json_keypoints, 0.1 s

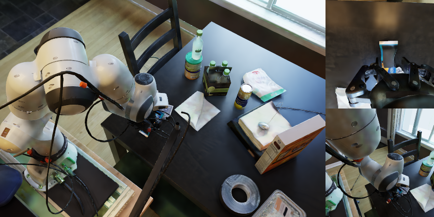R 364 -189 22, 1 1 -100, 0 100 1, 66. Camera -122 -636 1171, 44 33 -84, 60 -80 0
{"arm": {"points": [362.4, -190.1, 142.3, 363.5, -232.2, 22.0, 363.7, -146.2, 22.7]}}

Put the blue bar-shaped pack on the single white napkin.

{"arm": {"points": [368.6, -193.0, 133.1, 369.2, -235.1, 12.8, 369.3, -149.0, 13.5]}}
